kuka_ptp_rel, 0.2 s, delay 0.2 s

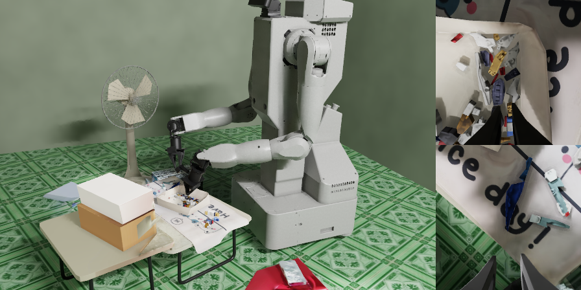R joints 0 -20 7 88 47 -32 81, 482 -241 96, 4 33 -94, 88 -45 -12, 23. L joints 0 -1 -23 -80 -43 46 46, 484 -35 37, 24 -31 -92, -80 -60 0, 11. Camera 958 1705 940, -32 -88 -34, -94 34 0

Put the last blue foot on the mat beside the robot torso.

R: GRIP(22.8)
L: PTP_REL {A1 -0.14, A2 0.04, A3 0.07, A4 0.00, A5 0.08, A6 -0.21, A7 -0.20}
